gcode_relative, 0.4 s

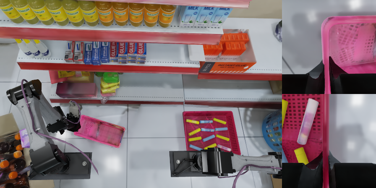R 30 -531 60, 22 -54 -81, -97 -3 -25, 5. L 212 328 68, 33 -27 -90, -28 -94 18, 5. Camera 9 -3 1184, 35 -5 -94, -2 -100 4

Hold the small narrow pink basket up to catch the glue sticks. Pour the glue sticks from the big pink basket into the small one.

T1 G91 G1 X-0.4 Y-1.0 Z1.1 A-0.1 B0.0 C0.2 S0.0
T2 G91 G1 X1.8 Y0.5 Z0.7 A0.0 B-0.2 C0.0 S0.0
